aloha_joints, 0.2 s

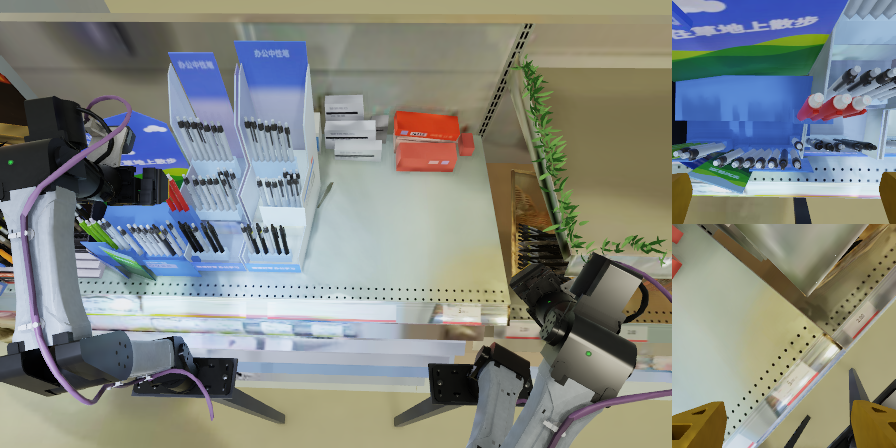R joints -30 33 64 -84 -6 24, 113 -355 365, 56 -20 -80, -69 -65 -32, 59. L joints 13 77 98 -84 6 11, 274 360 423, 46 1 -89, 1 -100 0, 93. Camera -121 -28 1033, 48 3 -88, 3 -100 -2
[0.233, 1.352, 1.711, -1.462, 0.099, 0.197, 1.00, -0.532, 0.580, 1.115, -1.474, -0.107, 0.421, 0.63]

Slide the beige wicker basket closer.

[0.233, 1.352, 1.711, -1.462, 0.099, 0.197, 1.00, -0.968, 0.467, 0.864, -1.399, -0.280, 0.390, 0.52]
